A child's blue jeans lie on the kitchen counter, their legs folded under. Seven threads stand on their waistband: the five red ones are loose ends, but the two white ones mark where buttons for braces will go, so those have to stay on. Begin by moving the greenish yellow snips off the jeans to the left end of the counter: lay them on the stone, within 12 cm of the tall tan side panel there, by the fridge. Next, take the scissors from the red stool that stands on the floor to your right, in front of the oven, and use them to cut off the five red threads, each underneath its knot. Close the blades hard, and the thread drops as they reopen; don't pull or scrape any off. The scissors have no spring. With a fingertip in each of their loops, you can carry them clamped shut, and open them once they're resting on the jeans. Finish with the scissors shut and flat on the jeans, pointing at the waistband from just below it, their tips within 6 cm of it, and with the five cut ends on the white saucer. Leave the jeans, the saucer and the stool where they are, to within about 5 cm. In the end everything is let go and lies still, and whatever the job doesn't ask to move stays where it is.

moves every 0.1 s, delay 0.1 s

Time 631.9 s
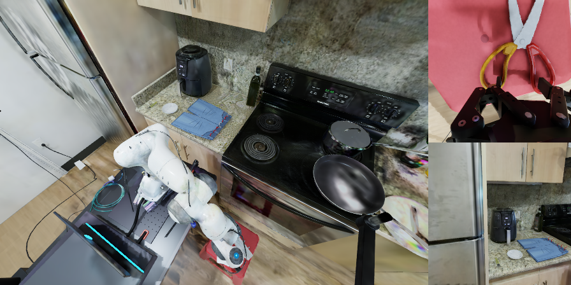C553 R525825262499600499560500420070e479667308

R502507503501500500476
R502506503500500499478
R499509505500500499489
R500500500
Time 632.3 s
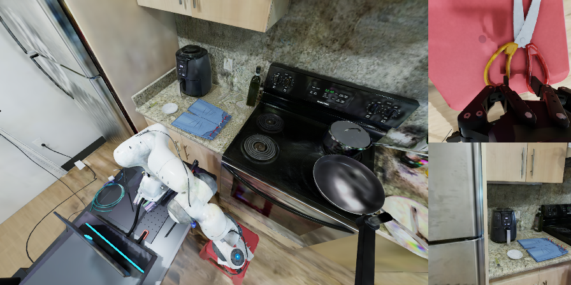C553 R526824261499600499560500420046e479666308

hold
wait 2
R500497500
R500493501
R503492506500502500521
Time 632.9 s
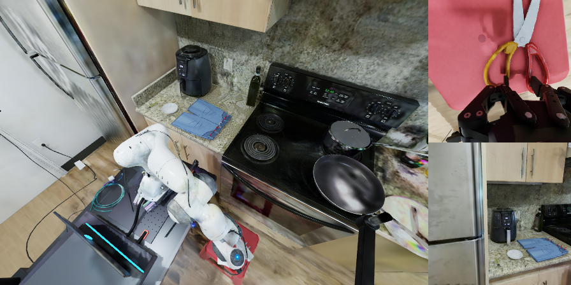C553 R526824261499600499560500420046e479666308

R506490511501504500521
R506490512501504500518
R505491510500503500508
R503491508
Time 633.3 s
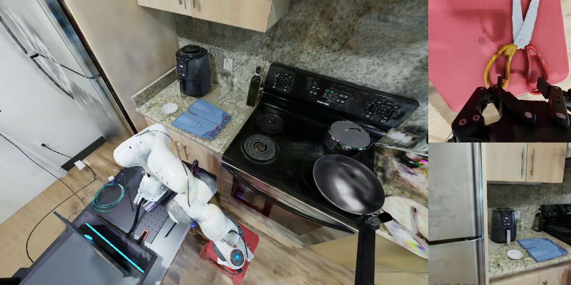C553 R527824262500600500559500419067e479666308

R502494507
R501497506
R501500506
R501503506
R502505505
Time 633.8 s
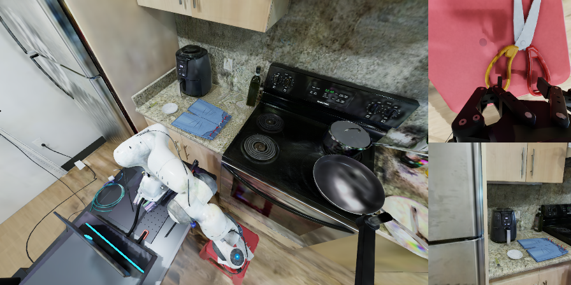C553 R527825262500600500559500419067e479666308

R504506504
R506503502
R507501501
R507498501
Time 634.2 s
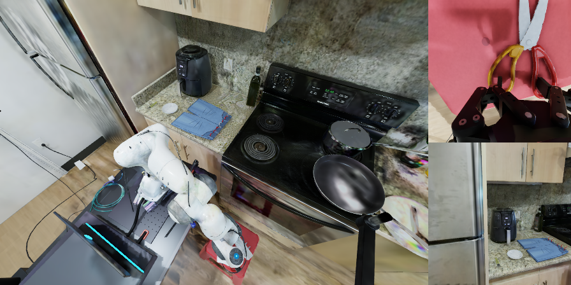C553 R526827263500600501559501419067e479668308

R507497501
R507497501
R506497501
R505497502
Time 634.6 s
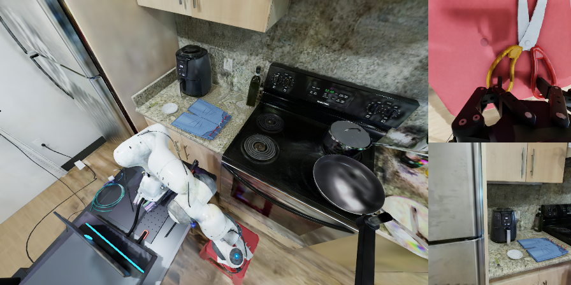C553 R526827263500600500558500419067e479669309

R503498501
R501498500
R499498498
R497498498
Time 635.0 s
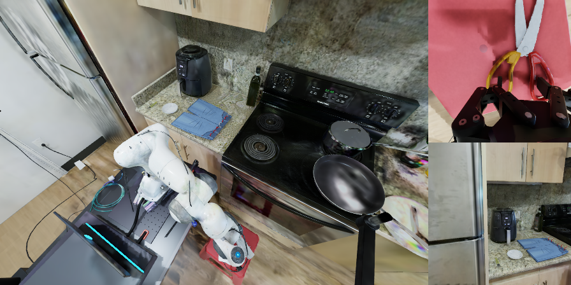C553 R528827264500600500557500418067e480669309

R497498498
R498498499
hold
hold
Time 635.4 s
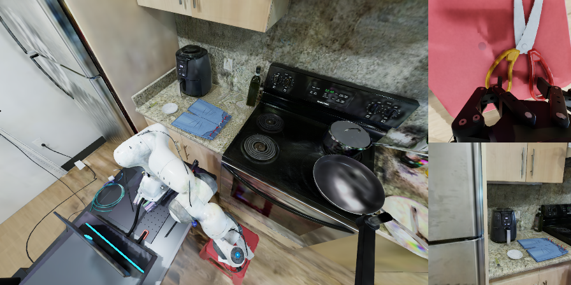C553 R528827263500600500557500418067e480669309

R500498501
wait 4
R498499501
R498499501
R498500502
R499500502
hold
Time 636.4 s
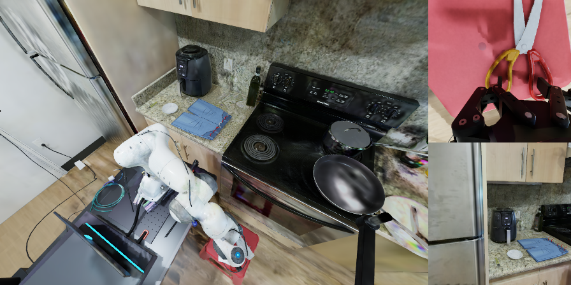C553 R528826263500600499557500418067e480668309

hold
hold
hold
R500499500500500500477
R500498500500500500477
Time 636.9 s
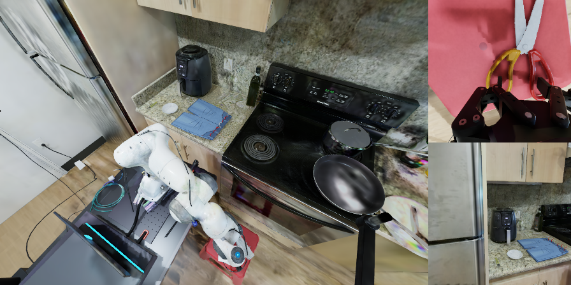C553 R527826264500600500557500418066e480668309

R500498500500500500472
R500498500500500500483
R499498500500500500460
R499499500500500500464
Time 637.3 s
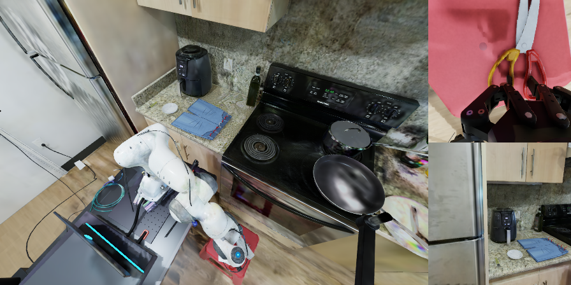C553 R528826263500600500557500418034e480667309

R500500500500500500467
R500500500500500500478
R500500500500500500478
R500500500500500500478
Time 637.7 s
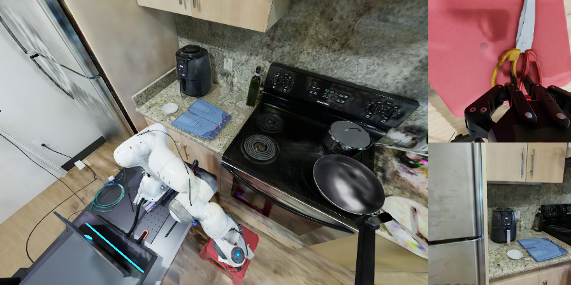C553 R527825264500600500557500418022e480666309

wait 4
R500482500
R500463500
R500442500
R499428500
R497420502
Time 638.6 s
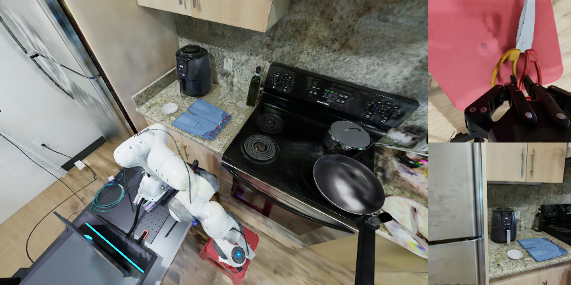C553 R529817263500600499557499418022e481659309

R495417505
R492418507
R491419508
R490420508
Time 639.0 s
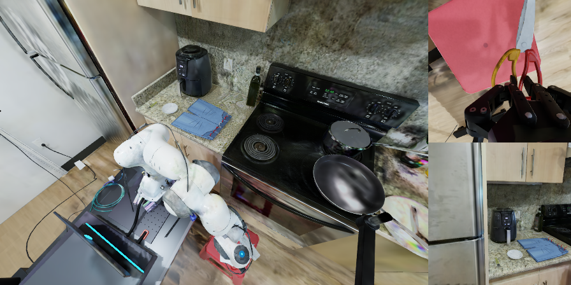C553 R530795261501600498557498418022e481638309

R490421508502500502490
R491421508502499502490
R492420507502499502490
R493420506
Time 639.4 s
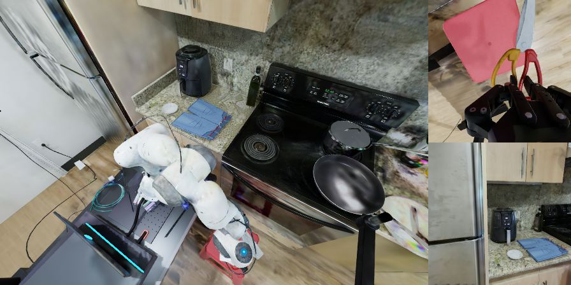C553 R529773262501600498556498417022e477618312

R494420505
R494421505
R495422504
R495422504
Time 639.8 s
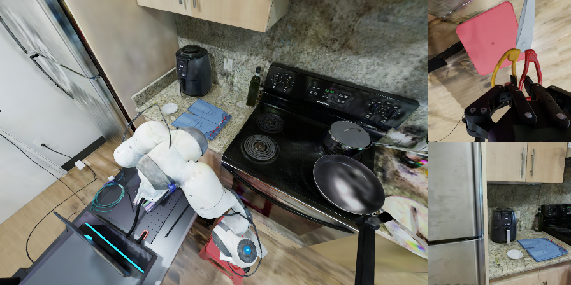C553 R529751262501600499556499417022e470602318

R496422503
R497422502
R497422502
R498422501
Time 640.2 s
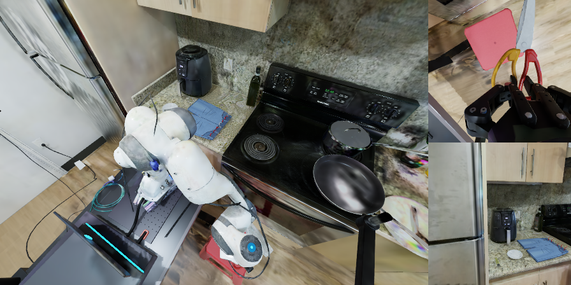C553 R528729263501600500556499417022e462589326

R498422501
R498422501
R499423500
R500444499
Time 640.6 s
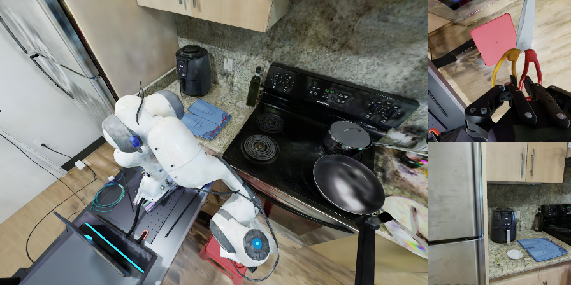C553 R528707263501600500557500417022e454580333

R502466498
R503485497
R504496496
R504498495
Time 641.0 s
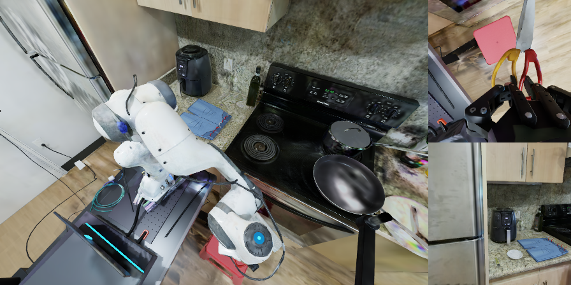C553 R527696264501600500557499418022e448576338

R505498495
R505497495
R506498495
R505499495
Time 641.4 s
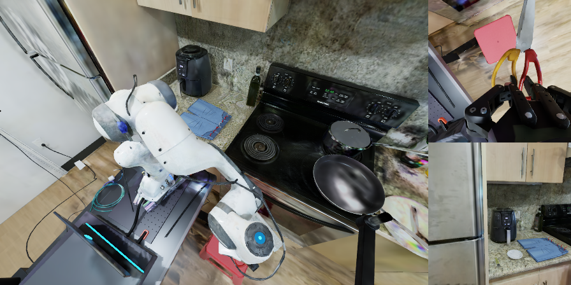C553 R527696264500600500557500418022e449576338

R504500496
R502501497
hold
hold
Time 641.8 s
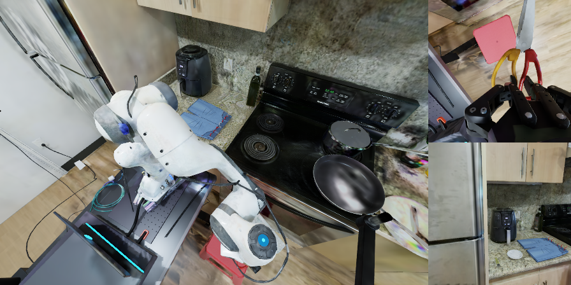C553 R528696263500600500557500418022e450577337

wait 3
R500499502e499499501
R502499506500497500490e499499502
R506499511500494500490e500499504
R510499518500489500490e500498507
R514499526501484500490e500497509
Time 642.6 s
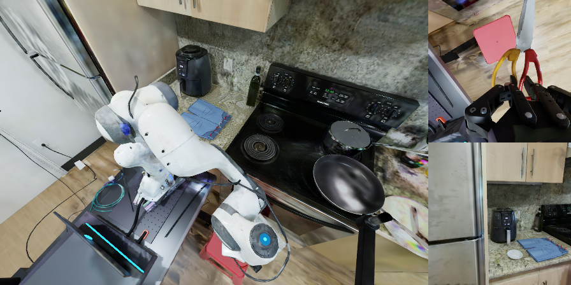C553 R529696264499600500559500419022e450577337

R516498533501479500490e500496511
R518498539501475499490e499495514
R519497546501471499490e497494516
R519497553501467499490e495493519
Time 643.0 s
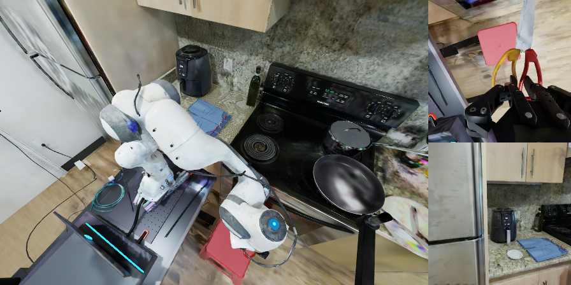C553 R536696273499600500573501431022e452577339

R517496559501464499490e493491521
R516495566501461499490e491490523
R515495571501458499490e489490525
R513495576501455498490e487489525
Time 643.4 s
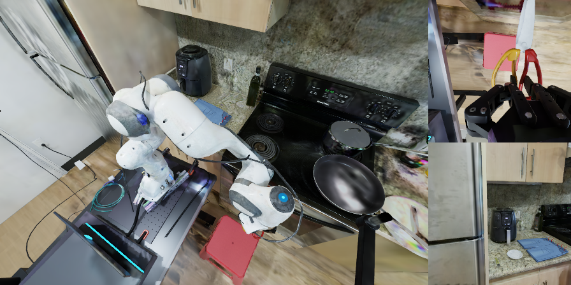C553 R544696290498600500592502460022e453576344

R511495579501453498490e486489526
R508496582501450498490e484489525
R505496585501448498490e482489525
R501497587501446498490e481489524
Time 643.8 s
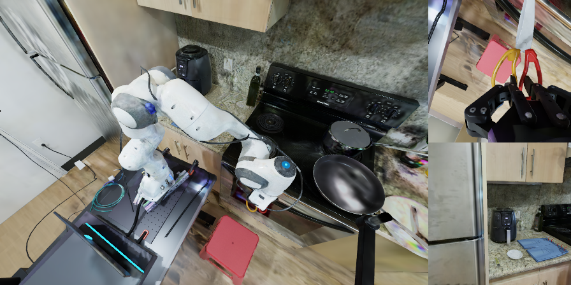C553 R550696315497600501600503506022e453575351

R497497589501445497490e479490524
R492497590501443497490e477490522
R487497590501442497490e475490521
R482497589502440497490e473490519
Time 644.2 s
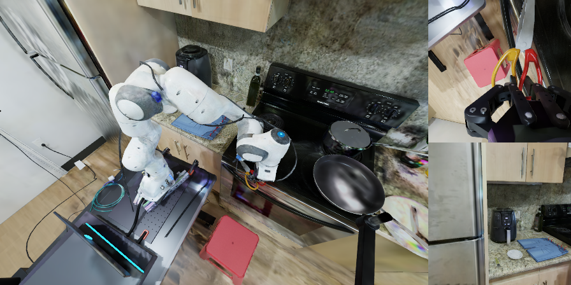C553 R552695343496600500581504558022e450573358

R477498588502439496490e472490517
R473498586502439496490e470491515
R467498585502438496490e469491512
R463498583502438497490e469492510
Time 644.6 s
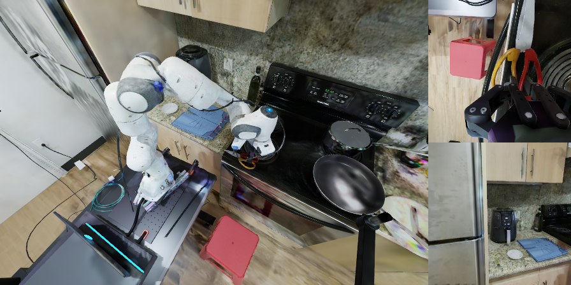C553 R546695372495600499533502594022e445571364

R458498580503438497490e468492508
R455499576503438497490e468493505
R451499571503438496490e468493502
R448500568504438496490e468493499
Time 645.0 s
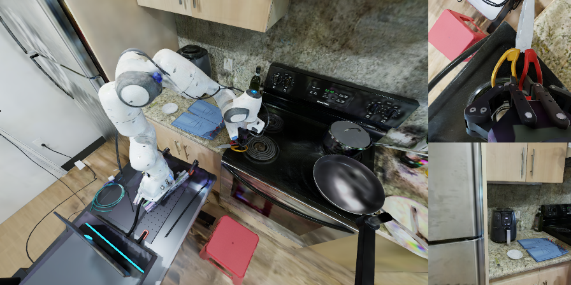C553 R535695399495600498472500596022e440570368

R445500563504439497490e468494496
R443499557504440497490e469494494
R442499552504441497490e470495491
R442500546504442497490e471495489
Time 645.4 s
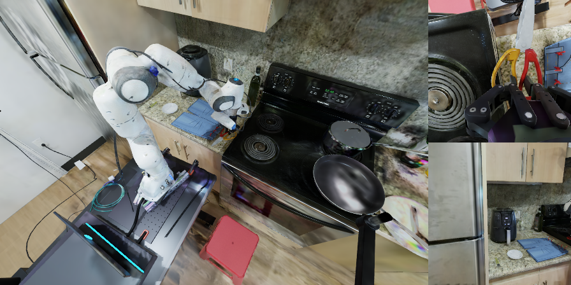C553 R519696421496600497421498562022e434569370

R441500542504444497490e473496487
R442500537505445498490e475496485
R443500532505447498490e476497484
R445500527505449498490e478497483
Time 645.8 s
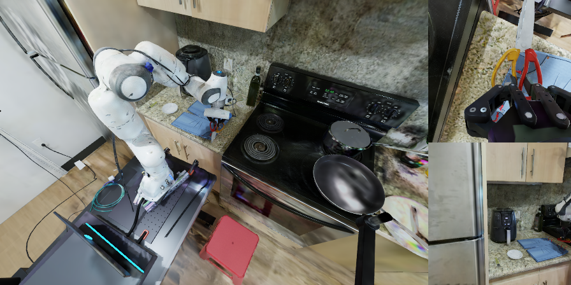C553 R500697436496600496401497510022e428568369

R446500524505451498490e480498482
R448500520505454498490e481498481
R451500517505456498490e483498481
R455500514505459498490e485499480
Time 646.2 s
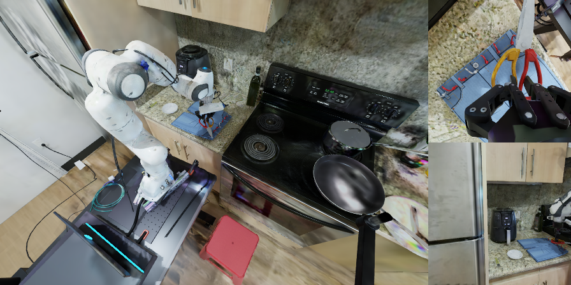C553 R483697445497600496407496462022e425567367

R458501511505462498490e486499481
R462501508505465498490e488499481
R467500505505469499490e489500481
R472500503505472499490e490500482
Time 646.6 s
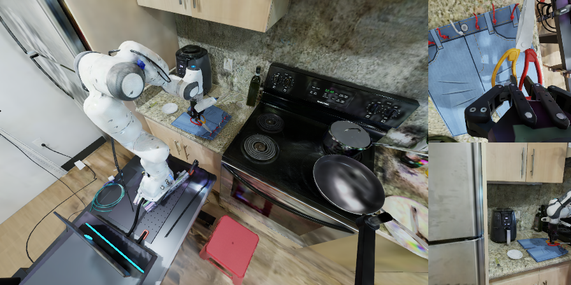C553 R470698449498600496427495432022e422567365

R477499502505476499490e491500483
R481499501505480499490e492500484
R485499501505484499490e493500485
R490499500505488499490e494500486
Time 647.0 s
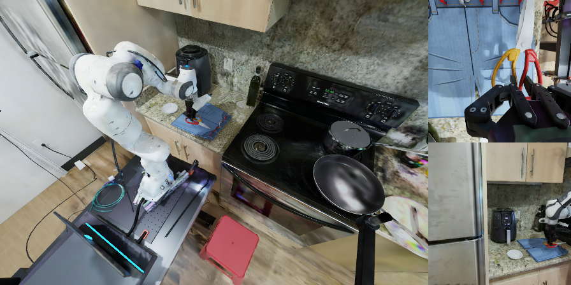C553 R463698450498600495444495417022e421567363

R495499499505492499490e494500487
R498499499505495499490
R500499498505496499490
R500499498505497499490
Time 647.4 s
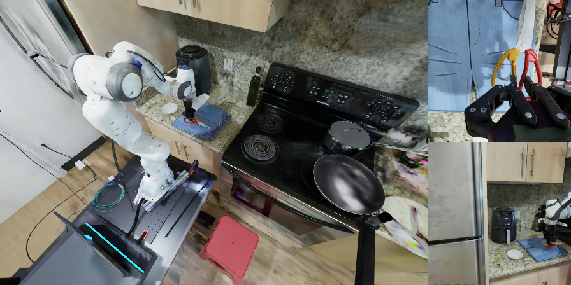C553 R461698451498600495449495414022e421567362

R500499498505497499490
R500499498504498499490
R500499498503499499490
hold
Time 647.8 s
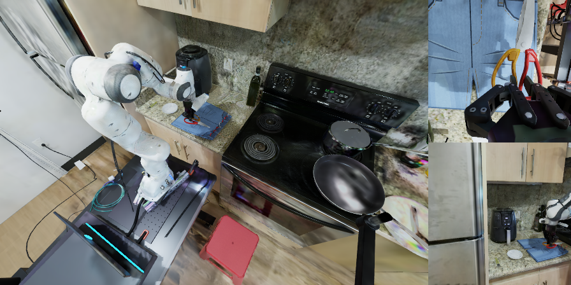C553 R461698451500600499451499413022e420567361

hold
hold
hold
hold
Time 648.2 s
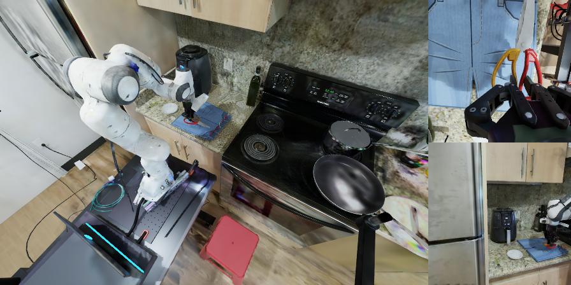C553 R461698450500600500451500413022e419567359

hold
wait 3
R492514502
R485527502
R483530501
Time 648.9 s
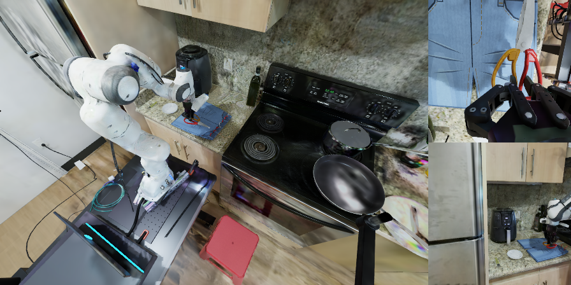C553 R460699450500600501451501413022e420567360

R486535500
R491536501
R495531502
R496526502
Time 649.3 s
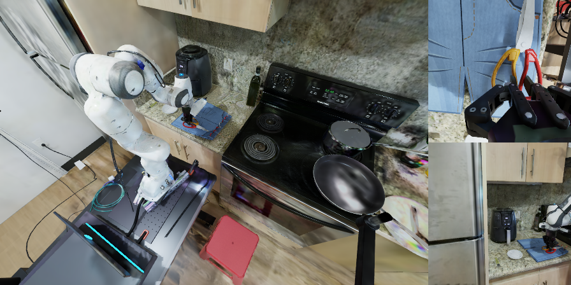C553 R457708450500600501452501412022e422567365

R496517503
R496510503
R496506503500502500514
R496506503500502500512
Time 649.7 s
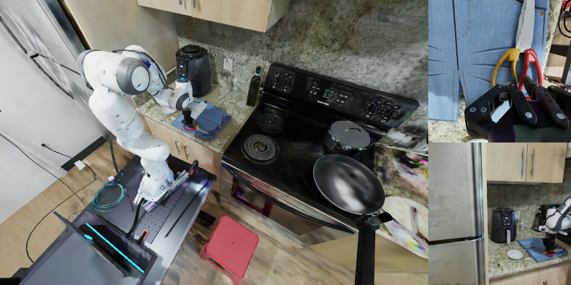C553 R457713450500600500452500412022e424568370

R500506500500502500512
R504506497499502500505
R508507494
R512506491
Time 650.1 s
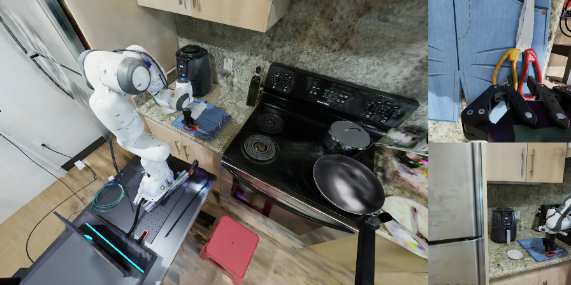C553 R458713450500600501452501412034e424568371

R511506493
R507506494
R503506496
R501506497
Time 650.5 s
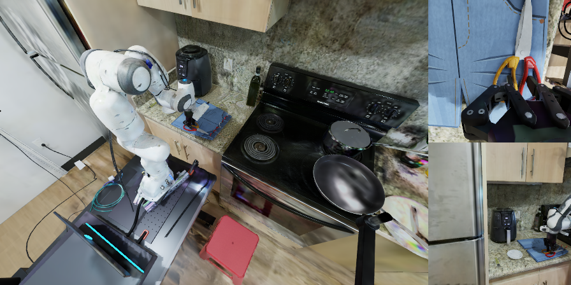C553 R460714449500600501450500413034e425568371

R501505497499499500524
R501505498499499500524
R501505498499499500521
R501505497499499500511
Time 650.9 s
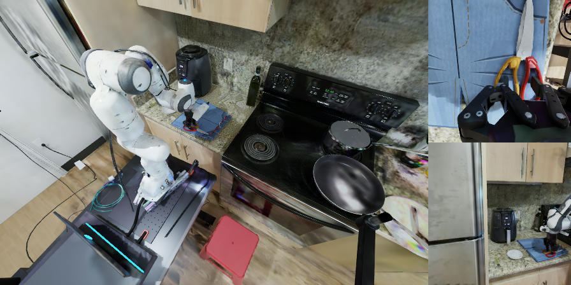C553 R460714449500600501451500413052e425568372

R501504497
R500503498
R500502499
hold
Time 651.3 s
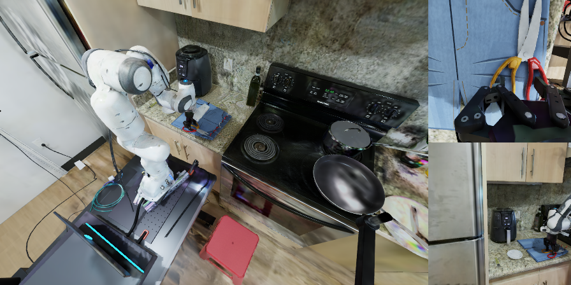C553 R461715448499600500451500413058e426568372

hold
hold
hold
hold
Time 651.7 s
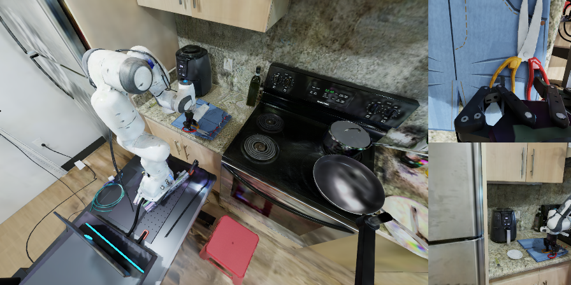C553 R461716448499600500452499413058e426568373

R507499502
R515499503
R519499500
R521499498
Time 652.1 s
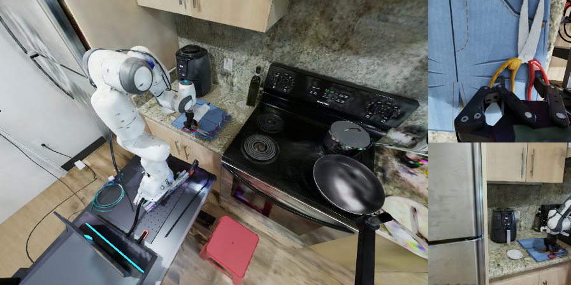C553 R462715448500600500451500413058e426568372

R519500496
R517500496
R515500496
R514500496
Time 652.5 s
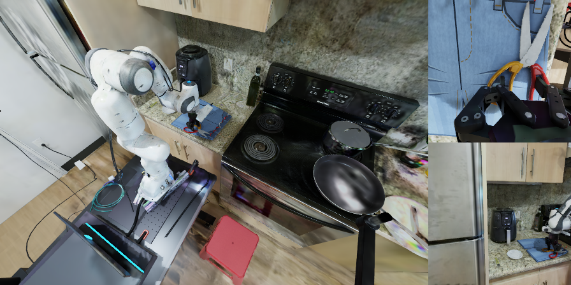C553 R466715446500600500451500413058e427568372

R514500496
R514500496
R512500497
R510500499
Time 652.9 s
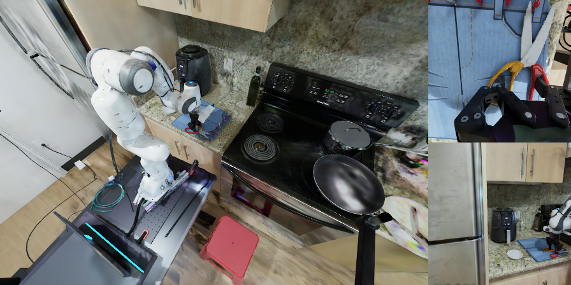C553 R469715445500600500451500413058e427568372

R508500500
R506500500
R506500500
R506500500
R505500501
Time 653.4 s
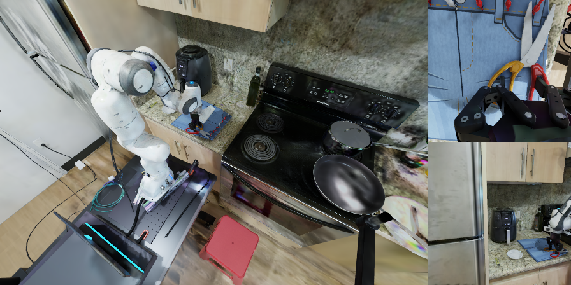C553 R470715444500600500451500413058e428568372

R503500501
hold
hold
R498500500
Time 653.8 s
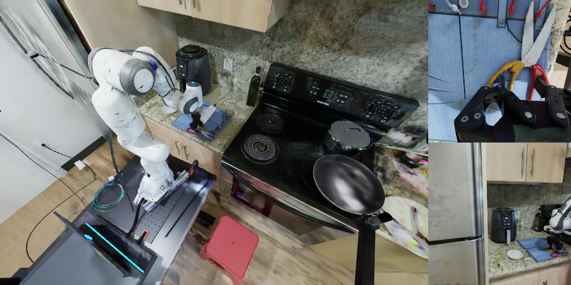C553 R472715445500600500451500413058e428568373

R498500500
R498499500
hold
R499498499
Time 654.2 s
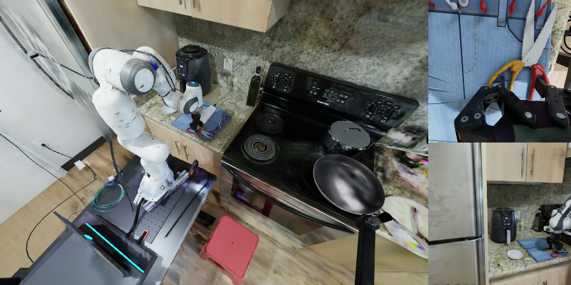C553 R471716445500600500452500413058e428568373

R499498499
hold
hold
R498498497
R496497494
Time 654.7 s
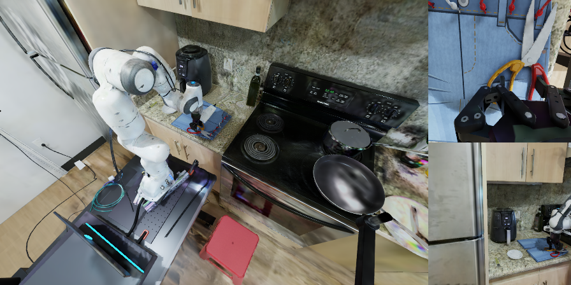C553 R471716445500600499452499413058e428568373

R495496492501501500460
R493496489501501500460
R494496490501501500460
R494497492501500500460
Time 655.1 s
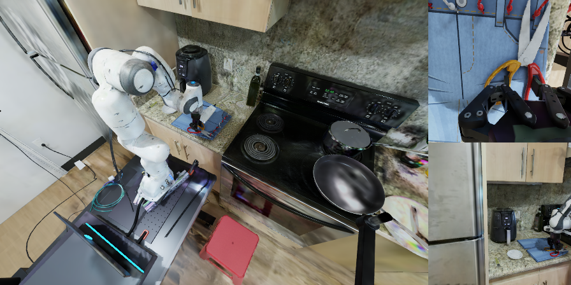C553 R471715444499600499451499413040e428568373

R495498494501500500464
R496498495501500500465
R496498495501500500465
R497499497501500500514
